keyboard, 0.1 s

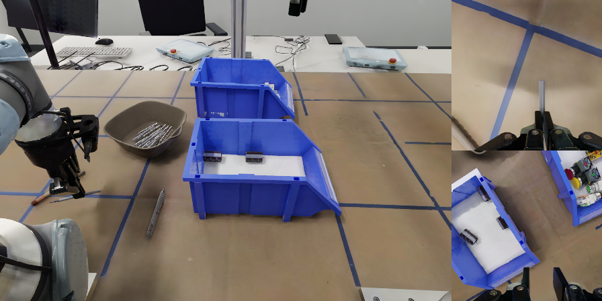R 137 126 553, 0 100 1, 55 -1 84, 28. L -330 438 357, 0 100 0, 30 0 -95, 5. Camera 508, -1 67 74, 100 2 0

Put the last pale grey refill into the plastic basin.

L> d6 r12 w27 q3 x5
